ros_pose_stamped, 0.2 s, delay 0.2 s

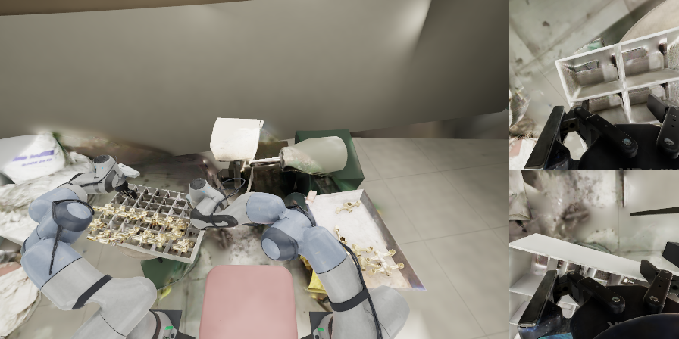R 495 234 543, -1 6 -100, -99 -10 1, 88. L 647 705 539, 3 4 -100, -41 -91 -5, 87. Camera -77 -28 1672, 64 0 -77, 1 -100 1
right_pose: {position: {x: 0.4951, y: 0.2341, z: 0.5428}, orientation: {x: -0.741, y: 0.671, z: 0.024, w: 0.018}}
right_gripper: {position: 0.0880}
left_pose: {position: {x: 0.6475, y: 0.7045, z: 0.5393}, orientation: {x: -0.977, y: 0.211, z: -0.010, w: 0.024}}
left_gripper: {position: 0.0868}

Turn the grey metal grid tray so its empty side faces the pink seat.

right_pose: {position: {x: 0.4624, y: 0.2482, z: 0.5411}, orientation: {x: -0.726, y: 0.685, z: 0.049, w: 0.004}}
left_pose: {position: {x: 0.6765, y: 0.6934, z: 0.5482}, orientation: {x: -0.968, y: 0.246, z: -0.035, w: 0.034}}
left_gripper: {position: 0.0867}
